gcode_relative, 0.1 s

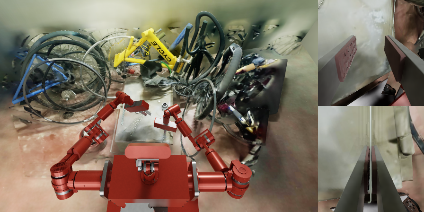R 453 -78 25, 7 1 -100, -26 -97 -3, 2. L 549 54 132, 6 -54 -84, -20 -83 52, 34. Camera -190 -42 1325, 56 1 -83, 1 -100 0

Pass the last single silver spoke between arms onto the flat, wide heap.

T1 G91 G1 X-0.1 Y15.4 Z11.8 A2.3 B-0.9 C0.4 S0.0
T2 G91 G1 X0.0 Y0.0 Z0.0 A0.0 B0.0 C0.0 S33.6
